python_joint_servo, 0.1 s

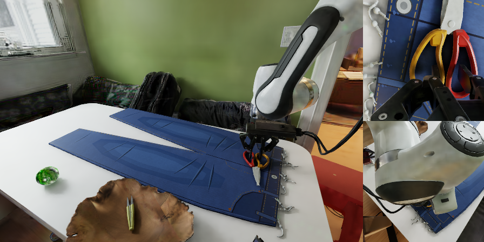R joints 9 28 -8 -134 13 163 44, 505 -8 31, -1 -1 -100, 82 58 -1, 32. Camera 240 560 452, 71 -56 -43, -62 -78 -3
arm.servo_j([0.166, 0.491, -0.145, -2.332, 0.221, 2.837, 0.770])
arm.gripper.move(0.032)

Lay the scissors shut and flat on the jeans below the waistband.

arm.servo_j([0.209, 0.384, -0.185, -2.300, 0.176, 2.704, 0.819])
arm.gripper.move(0.065)
